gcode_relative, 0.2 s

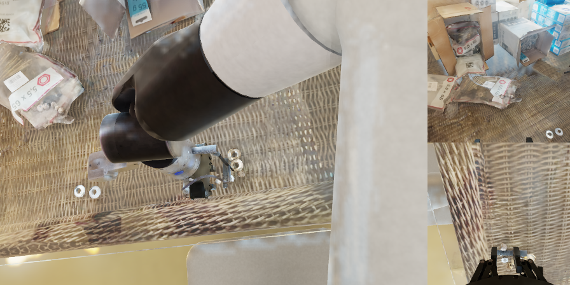R 261 -19 41, 0 1 -100, 100 -6 0, 24. L 261 436 222, 75 -32 -58, -40 -92 0, 69. Camera 113 -215 711, 29 25 -92, -7 -96 -28

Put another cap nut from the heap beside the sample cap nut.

T1 G91 G1 X-0.8 Y-1.4 Z0.3 A-0.4 B0.3 C-0.6 S22.9
